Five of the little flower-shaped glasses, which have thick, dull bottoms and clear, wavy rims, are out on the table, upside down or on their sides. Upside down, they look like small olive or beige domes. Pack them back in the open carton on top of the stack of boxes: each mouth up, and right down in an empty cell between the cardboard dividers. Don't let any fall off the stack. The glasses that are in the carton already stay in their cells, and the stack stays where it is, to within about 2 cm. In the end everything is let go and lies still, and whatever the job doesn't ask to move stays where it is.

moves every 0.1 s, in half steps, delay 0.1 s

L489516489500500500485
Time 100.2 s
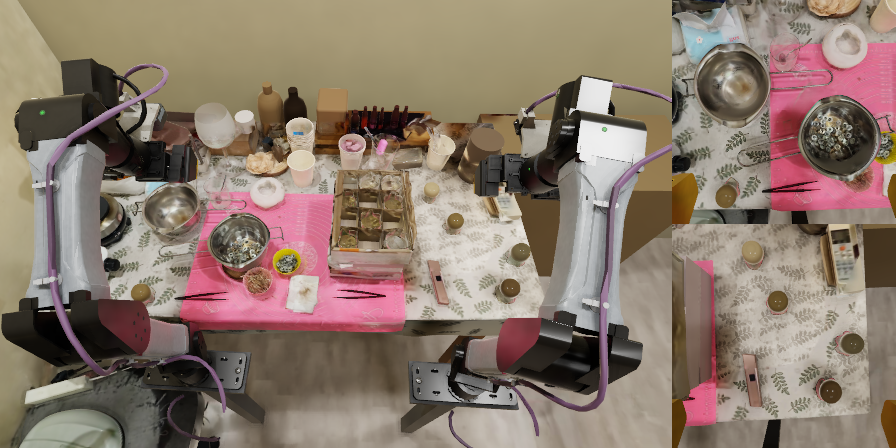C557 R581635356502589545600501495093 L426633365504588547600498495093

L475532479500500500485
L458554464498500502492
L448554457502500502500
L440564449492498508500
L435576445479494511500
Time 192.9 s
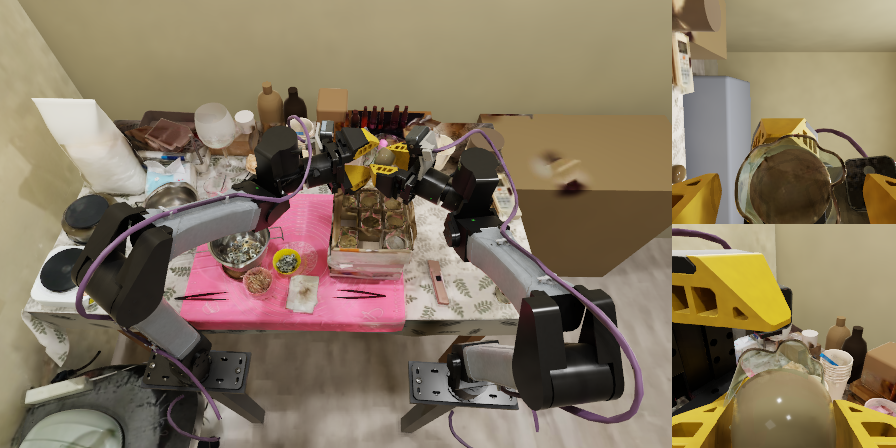C557 R523637376418502558558501582044 L524636377594502533502400501068

L506504508
L506504508
L506504508
L506504506
L504504504
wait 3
L500500502500500500460
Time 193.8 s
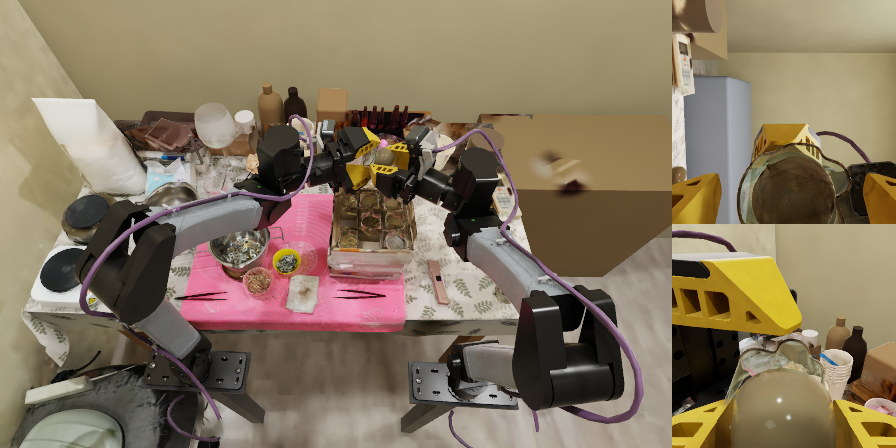C557 R523637376418502558558501582044 L524636377594502533502400502068

L500500500500500500460
L500500500500500500460
L500500500500500500460
L500500500500500500460
L500500500500500500460
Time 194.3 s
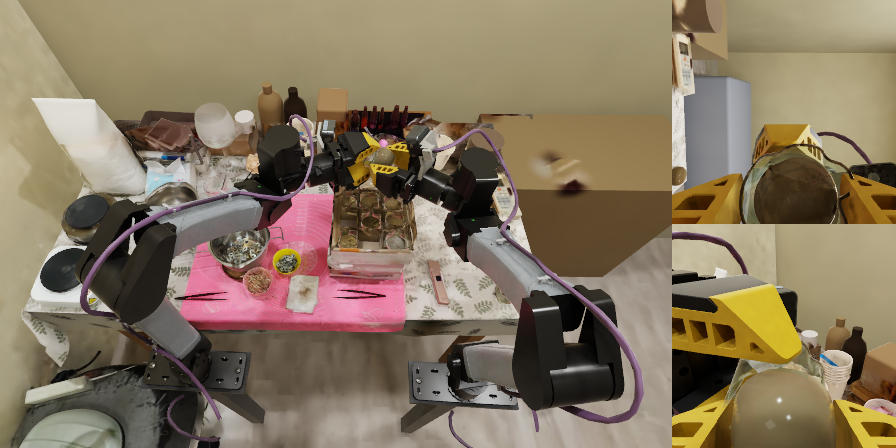C557 R523637376418502558558501582044 L524636378594502533502400502045

hold
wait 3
R500502500498500500520
R500502500498500500520
R500502500498500500518
hold
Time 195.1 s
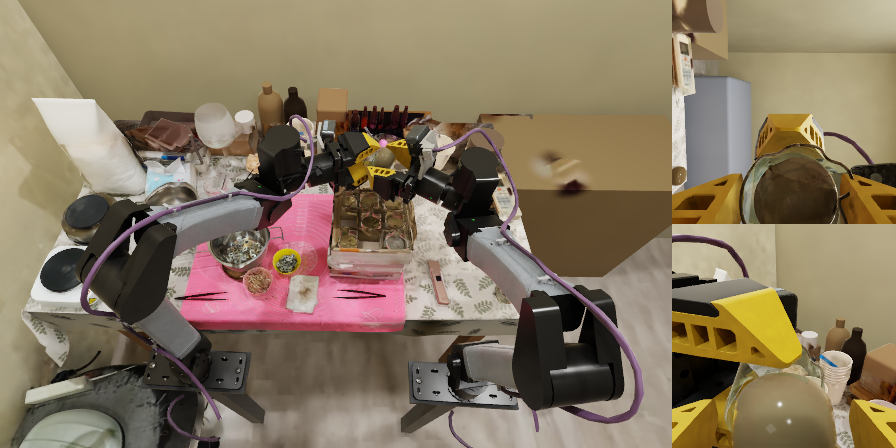C557 R523636376418502558558501582062 L524636378594503533502400502045

R500506498
R500506498
R519506487 L482502501
R537508474 L466506502
R564520455496504498500 L469514482513492519490
R585536438490508494500 L474522463524484537490
R600572425473524481500 L483528443541480564490
R608596423460540468500 L487528437552478583490
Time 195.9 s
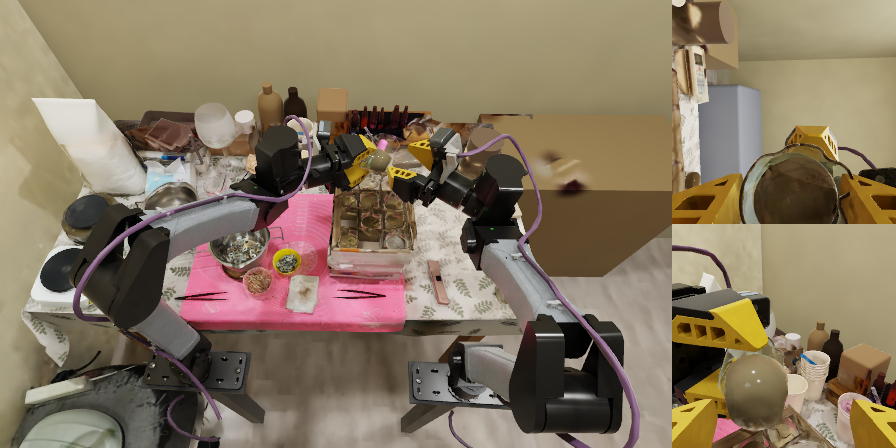C557 R537634371425501566566497575062 L523637375592510539513401494045

R612618421442552453500 L485540449557480599490
R616642426427560444500 L478544467561482609490
R620652432411562439500 L469540476564488613490
R624648428403558435500 L463538474564494615490
R624646418393548433500 L461538474564500617490
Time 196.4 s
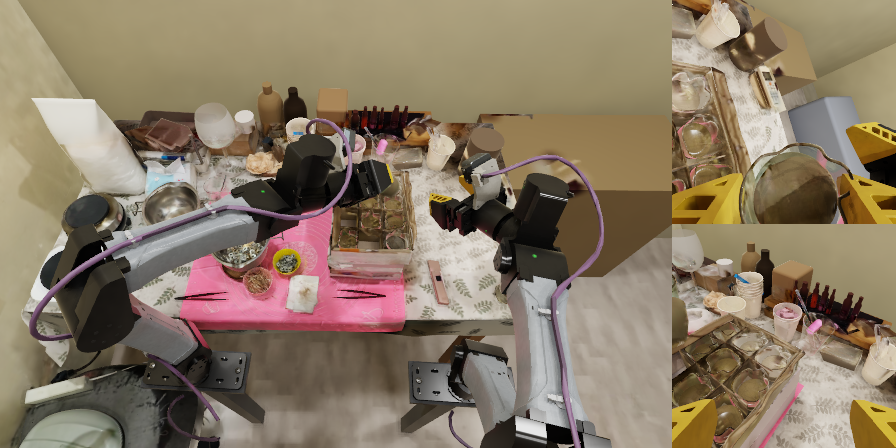C557 R560645361461541582588491546062 L526640364575541553563431464045

R625642408387538434500 L463542474562504617490
R627646402379524444500 L465554474555506611490
R628642390374514452500 L465564474547508602490
R622630384378500466500 L465570474532504576490
R614618380383488478500 L469566474520500549490
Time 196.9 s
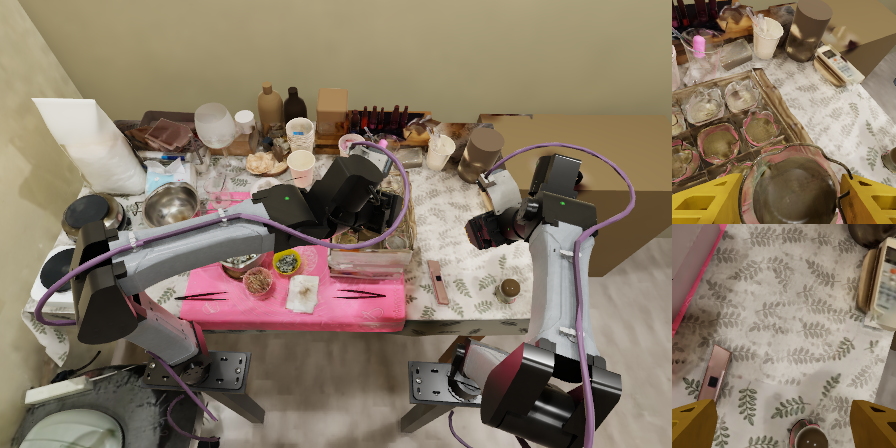C557 R585668352497591540593487535062 L527645356552556564582488444045

R594600389408482491500 L471556487510496531490
R575590398430480499500 L470560495505496522490
R542576416456482504500 L474548501503496518490
R519572433470484506500 L478534503503498514490
R499566448478486509500 L484522503503498510490
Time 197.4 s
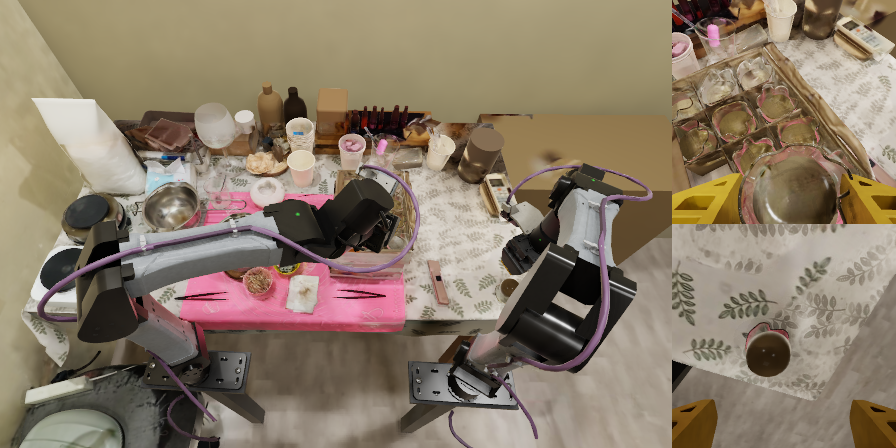C557 R604682342503600507591494541062 L525650354547558566583497444045

R488560457482490509500 L484522501503498510490
R484544465484492509500 L484522501503498510490
R482532465486494509500 L486522501504500508490
R482528463486496509500 L486524501502500508490
R478528461483496511500 L486524499501500510490
